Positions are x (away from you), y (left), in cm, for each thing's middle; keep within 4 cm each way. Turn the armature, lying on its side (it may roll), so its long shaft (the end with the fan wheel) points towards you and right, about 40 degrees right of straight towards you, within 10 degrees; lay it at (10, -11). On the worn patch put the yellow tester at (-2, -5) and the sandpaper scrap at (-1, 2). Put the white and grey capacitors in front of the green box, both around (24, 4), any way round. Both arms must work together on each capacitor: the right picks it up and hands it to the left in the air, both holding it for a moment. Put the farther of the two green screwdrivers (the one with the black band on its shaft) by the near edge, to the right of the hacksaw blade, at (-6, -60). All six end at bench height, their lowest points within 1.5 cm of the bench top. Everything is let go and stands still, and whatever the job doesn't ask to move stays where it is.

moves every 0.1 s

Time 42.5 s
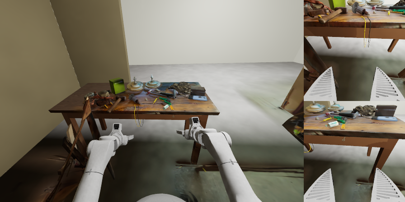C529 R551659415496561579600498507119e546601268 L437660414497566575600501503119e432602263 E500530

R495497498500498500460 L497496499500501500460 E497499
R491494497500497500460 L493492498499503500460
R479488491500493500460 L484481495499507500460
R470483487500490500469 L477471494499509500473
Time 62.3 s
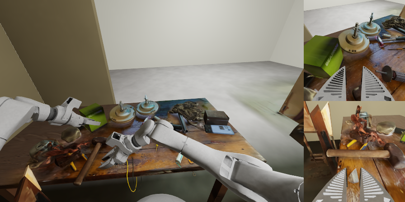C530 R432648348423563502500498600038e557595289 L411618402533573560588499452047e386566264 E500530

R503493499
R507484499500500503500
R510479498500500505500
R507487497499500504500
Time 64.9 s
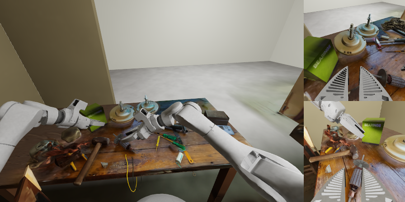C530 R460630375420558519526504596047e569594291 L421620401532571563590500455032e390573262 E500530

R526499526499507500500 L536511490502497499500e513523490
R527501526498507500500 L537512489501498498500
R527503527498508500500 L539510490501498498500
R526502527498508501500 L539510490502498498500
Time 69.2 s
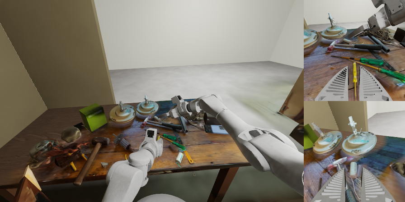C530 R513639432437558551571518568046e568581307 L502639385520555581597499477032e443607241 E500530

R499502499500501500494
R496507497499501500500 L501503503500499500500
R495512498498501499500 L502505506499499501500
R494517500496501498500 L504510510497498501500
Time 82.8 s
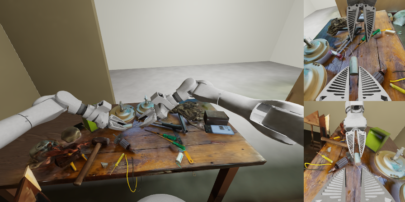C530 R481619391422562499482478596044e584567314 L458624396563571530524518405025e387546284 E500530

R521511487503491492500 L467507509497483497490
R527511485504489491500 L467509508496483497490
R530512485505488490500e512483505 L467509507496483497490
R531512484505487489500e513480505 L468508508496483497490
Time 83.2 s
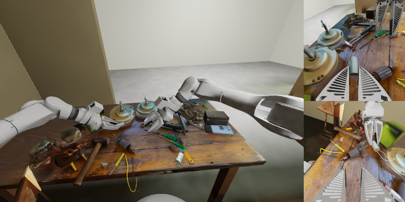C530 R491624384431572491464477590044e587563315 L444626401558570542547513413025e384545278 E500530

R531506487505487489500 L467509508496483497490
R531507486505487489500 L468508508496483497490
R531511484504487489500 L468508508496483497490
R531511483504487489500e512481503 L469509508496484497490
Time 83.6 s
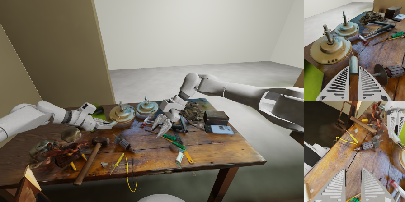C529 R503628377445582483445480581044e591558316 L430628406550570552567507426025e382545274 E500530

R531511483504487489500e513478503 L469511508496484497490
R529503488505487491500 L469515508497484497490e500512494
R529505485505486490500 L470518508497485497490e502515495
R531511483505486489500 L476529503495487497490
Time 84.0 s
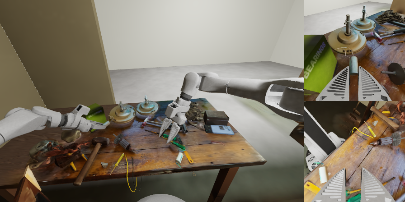C529 R515631371461590479428484568044e595552317 L416633410540570559581503442025e383548272 E500530

R530511482504487489500e512480500 L479527505496488497490
R531510483504487489500e512478500 L487524505498492498490
R528504487505487490500 L494525501499496499490
R529507486505486490500 L499520500
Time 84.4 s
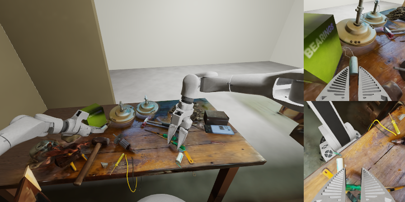C529 R526636364478595479416493554044e599545316 L411643411536571561586500449025e384552273 E500530

R529510484504487490500 L500514500
R519506490503492494500e507482500 L500508501
R511506495502495497500e504483501 L500504500500500499519
R506506500502496498500 L500501500500500499519
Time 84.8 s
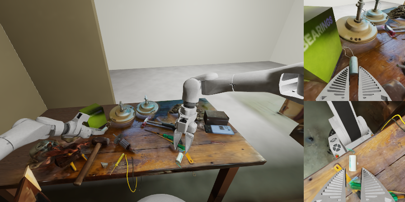C529 R534639361489597480411499545044e601541316 L411646411536571561586499450032e385553274 E500530

R502505499501497499500 L500496498501500499517
R501503499 L499491497
R500502499e499483504 L499489496502500499500
R500502499e498479505 L499490496
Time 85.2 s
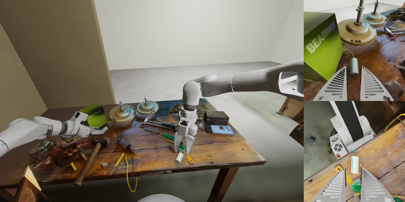C529 R534641359490597480410500543044e601538316 L410642410536569562586500450041e384552272 E500530

R498495506 L499493495501500499500
L499493497
R504504497e498484503 L500494497501500499500
R503503498e497479504 L501494498e499503493
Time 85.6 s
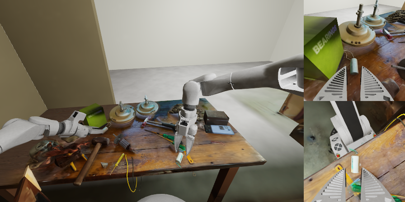C529 R535641360490597480410500543044e601535317 L409639409537568563587500450041e383551270 E500530

R497495505 L500495498501500499500e499504494
R500498502 L502500495
R501501498 L502499496
R501502498e497486503 L502497498
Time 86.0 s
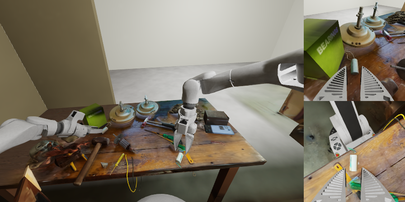C529 R534641360490597480410499543044e600531318 L409638408537568564587500450041e382551268 E500530

Re497487503 L503498499
R499497504 L503499499
L502499500
R502501498
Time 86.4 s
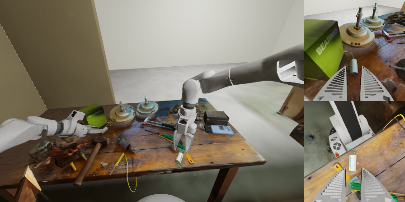C529 R534640361490598481410499543044e599529319 L409638408537568564586500450041e382551268 E500530

R502501498
hold
hold
hold
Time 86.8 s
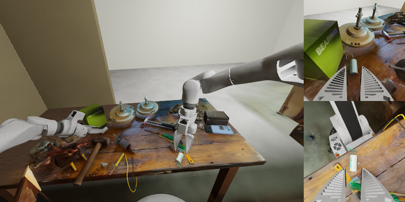C529 R534640360490598481410499543044e599529319 L409638408537568564587500450041e382551268 E500530

hold
R499504499
R499508499
R500515498500501499500
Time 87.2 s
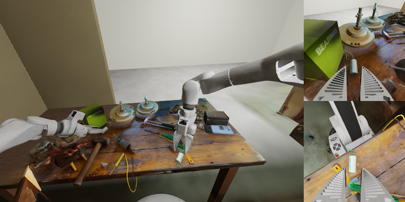C529 R533642360489597480410498543044e599529319 L409638408537568564587500450041e382551268 E500530

R501522498e495502503
R502520498e495500503
R500513501
R500506502501501500460
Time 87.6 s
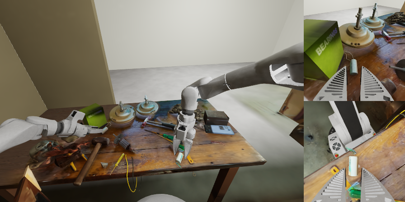C529 R533648359490598481410499543034e597530320 L409638408537568564587500450041e382551268 E500530

R501504501500501500460
R502502500500501499475
R503502500500501499477
R503502500500500499477
R502502500500500499477
R502495500
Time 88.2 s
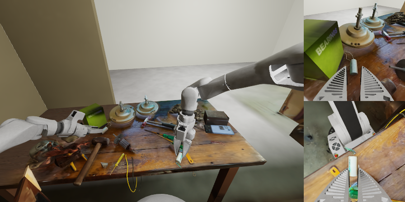C529 R533648359490598481410499543023e597529320 L409638408537568564587500450041e382551268 E500530

R503487500
R498473503501502500490
R494462507501504500490
R480461515502509501490e495474502
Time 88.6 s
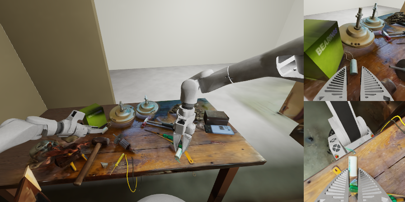C529 R531637360488597481412499547023e598524319 L409638408537568564587500450041e382551268 E500530

R469466521503514502490e488475505
R462468525505516501490
R460469526505516501490
R459470525504516502490
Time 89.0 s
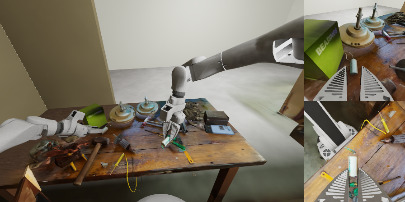C529 R515625368482598489424493565023e592516322 L409638408537568564587500450041e382551268 E500530

R460471525504517502490
R477483517503510500490
R494494507501503499490
R501499502
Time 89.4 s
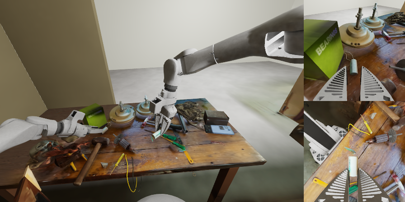C529 R507619373480598494432490573023e587514323 L409638408537568564587500450041e382551268 E500530

hold
hold
hold
L508495501502503499500e500500501
L530483502504512500500e501498505
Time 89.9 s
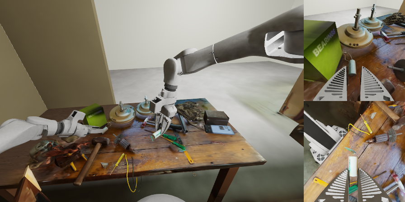C529 R508618373480598494432491573023e587514323 L413637408540567563584499446041e382551269 E500530

L556468500507523502500e502494511
L574455495510531505500e502490516
L579453484510537507500e502487517
L571459472509538509500e503486518
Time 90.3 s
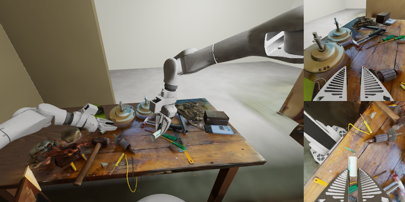C529 R508618373480598494432491573023e587514323 L443624401560566545553510416041e383548274 E500530

L554466467508535510500e502486516
L536478468506529510500e502487512
L518487480504518508500e501491508
L507491494502507504500e500495503
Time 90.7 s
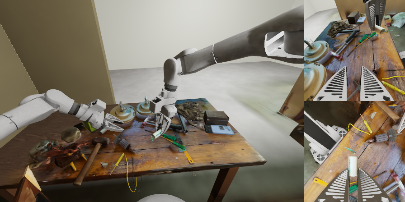C529 R508619373480598494432491573023e587514323 L457618389565571528520519404041e384544278 E500530

L502496500
hold
hold
hold
hold
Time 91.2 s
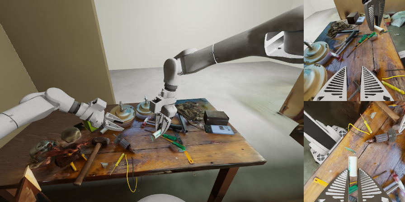C529 R508619373480598494432491573023e587514324 L457617389565571528520519404041e384543279 E500530

hold
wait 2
R495501506501502500490e496502502
R481504520503506500490e484507507
R463508536506512501490e467515512
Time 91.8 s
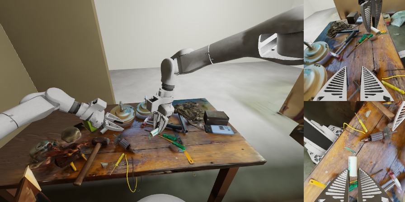C529 R503619379479598498437488577023e582516325 L458617389564571528519520404041e384543279 E500530

R447511543507516502490e454523514
R439514539506518503490e444529511
R437516529504519503490e441532506
R443518517502519503490e444531501
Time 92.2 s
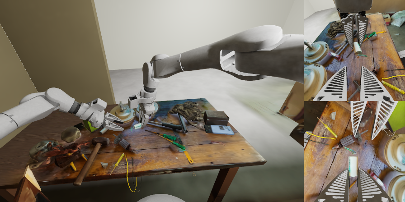C529 R480622393476596511460479589023e563526328 L458617389564571528519520404041e384543279 E500530

R454517506501515503490e455526497
R472513500500509501490e471517496
R489507498500504500490e487508498
R497502500
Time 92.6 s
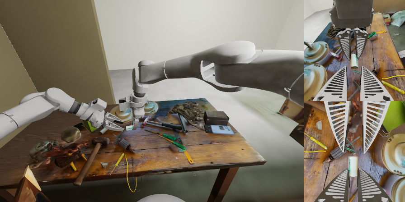C529 R470626393476596514471479593023e552532327 L458617389564571528519520404041e384543279 E500530

hold
hold
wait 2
L504504501500499502509
L508507502500497505509
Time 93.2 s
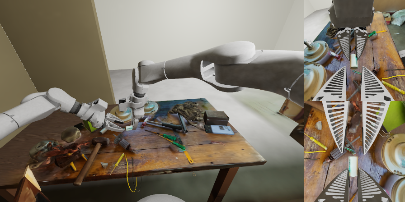C529 R470626393476596514471479593023e552532327 L459618389563573528520520404046e384543279 E500530

L511508504500497505506
L510508504499498504500
L508507504499498503500
L507504504
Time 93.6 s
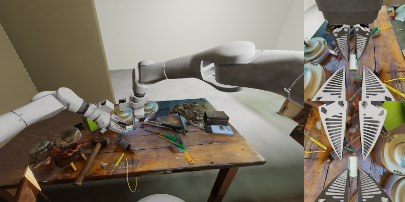C529 R470626393476596515471479593023e552532327 L462622390558577529522519404050e385544281 E500530

L505503503501499501500
L504503503
L503504502
L503505502
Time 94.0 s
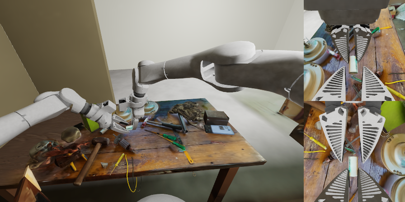C529 R470626393476596515471478593023e552532327 L464623391557577529522520405050e385545281 E500530

L502505502
L502505503
L500503502500499500460
L499501502500499500460e500496502
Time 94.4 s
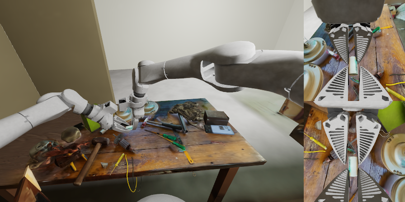C529 R470626393476596514471479593023e552532327 L465624392557577530522520405028e386546282 E500530

L498500501500499500469e499495501
L499499500500500500478
L499500500499500500478
L499500500499500500478
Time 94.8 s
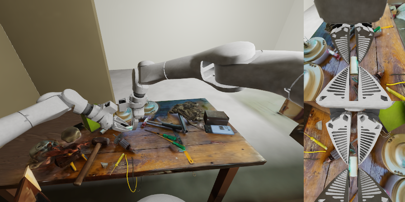C529 R470626393476596514471479593023e552532327 L464625392557577530522520405024e386545283 E500530

hold
hold
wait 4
R500499501500500500522
R500499501500500500522
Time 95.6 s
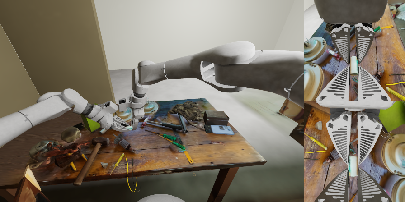C529 R470626393476596514471479593032e552532327 L464625392557577529522520405024e386545283 E500530

R503490499500500500521
R504482496
R507471494
R508464492
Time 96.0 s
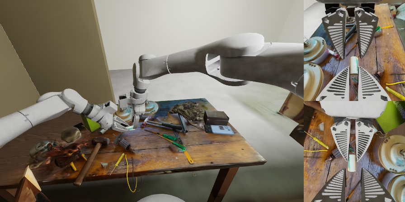C529 R472618392476596515470478593044e554527328 L464625392557577529522520405024e386545283 E500530

R506475495
R503491497
R500500495
R500500495
